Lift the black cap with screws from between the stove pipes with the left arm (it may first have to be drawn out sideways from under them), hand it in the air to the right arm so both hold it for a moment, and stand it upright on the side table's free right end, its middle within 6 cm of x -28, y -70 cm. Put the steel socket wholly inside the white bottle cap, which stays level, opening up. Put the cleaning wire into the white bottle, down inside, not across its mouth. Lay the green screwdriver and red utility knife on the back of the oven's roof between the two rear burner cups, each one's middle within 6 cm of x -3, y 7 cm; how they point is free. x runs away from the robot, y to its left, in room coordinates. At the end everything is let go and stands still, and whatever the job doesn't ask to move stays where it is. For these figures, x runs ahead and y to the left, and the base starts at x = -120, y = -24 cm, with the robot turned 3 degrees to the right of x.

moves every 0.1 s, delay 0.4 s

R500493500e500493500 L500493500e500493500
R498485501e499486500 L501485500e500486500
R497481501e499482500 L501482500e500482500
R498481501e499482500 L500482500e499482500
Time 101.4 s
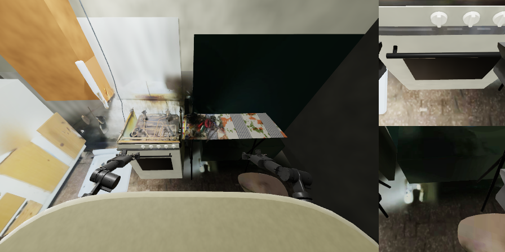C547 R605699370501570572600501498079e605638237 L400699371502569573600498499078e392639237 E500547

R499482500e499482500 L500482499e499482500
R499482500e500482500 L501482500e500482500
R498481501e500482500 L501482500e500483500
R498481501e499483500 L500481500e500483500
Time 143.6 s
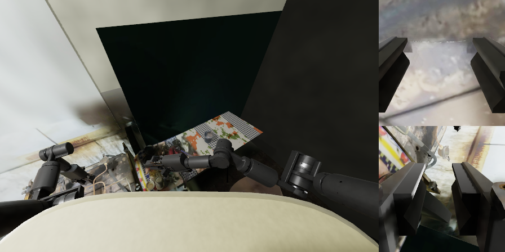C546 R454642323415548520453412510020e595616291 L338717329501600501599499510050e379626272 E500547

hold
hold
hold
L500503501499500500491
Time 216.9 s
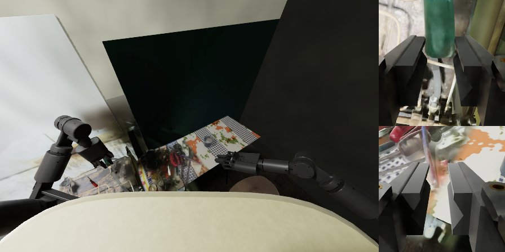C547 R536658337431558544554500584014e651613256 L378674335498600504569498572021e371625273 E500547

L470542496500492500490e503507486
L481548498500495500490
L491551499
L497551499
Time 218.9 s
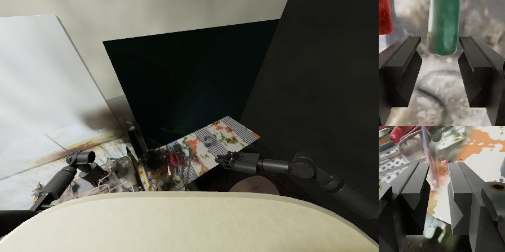C547 R536658337431558544554500584014e652613256 L351733333497600504550498586030e372630263 E500547

L499495500
L499490500
L498480501
L498471501
L498463501
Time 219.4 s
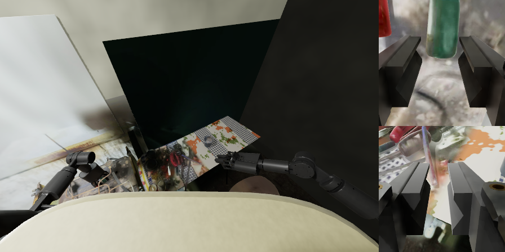C547 R536658337431558544554500584014e651613256 L351733333497600504550498586030e372630263 E500547

L499457502
L495454503499500500509
L491453505499500500509e497493513
L486453509500500500521e496491517
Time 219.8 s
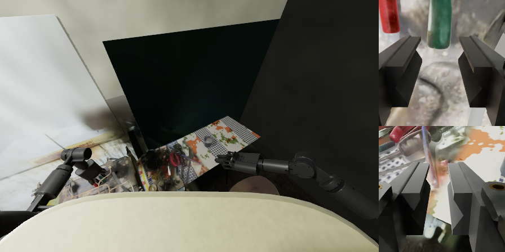C547 R536658337431558544554500584014e651613256 L350721333497600504551498586030e371630263 E500547

L483453511501500500516
L485460511501500500520
L486468509500500500512
L491479506500500500511
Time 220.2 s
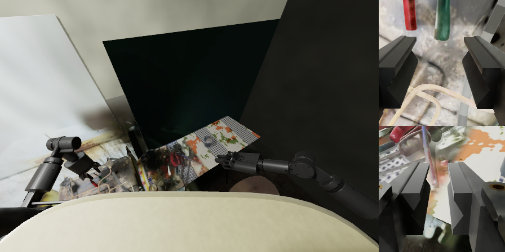C547 R536658337431558544554500584014e651613256 L347701335497600502551499586042e368627266 E500547

L495487504500500501506
L498494501
hold
hold
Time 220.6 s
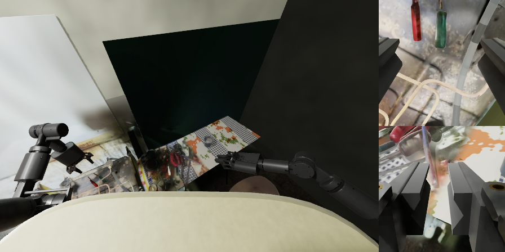C547 R536658337431558544554500584014e651613256 L340687339497600504551498586061e365622272 E500547

hold
hold
hold
hold
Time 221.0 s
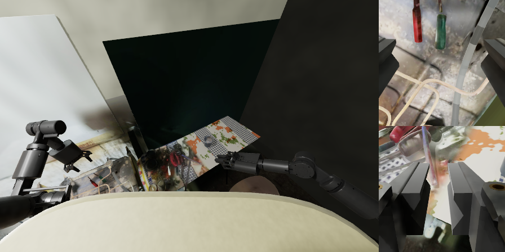C547 R536658337431558544554500584014e651613256 L341686339497600503551499586063e364621273 E500547

hold
hold
hold
hold
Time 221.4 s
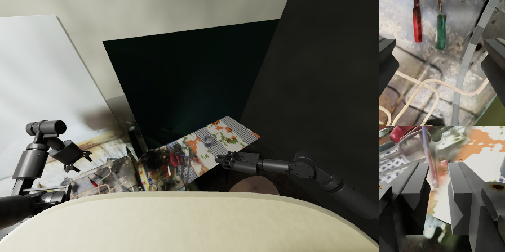C547 R536658337431558544554500584014e651613256 L341686339497600503551499586063e364621273 E500547

hold
hold
hold
hold
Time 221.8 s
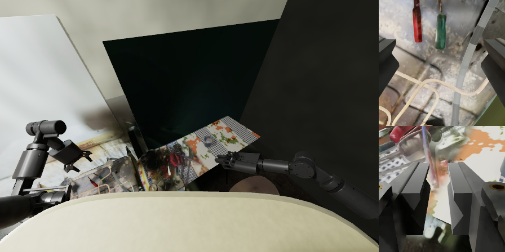C547 R536658337431558544554500584014e651613256 L341686339497600503551499586063e364621273 E500547

done
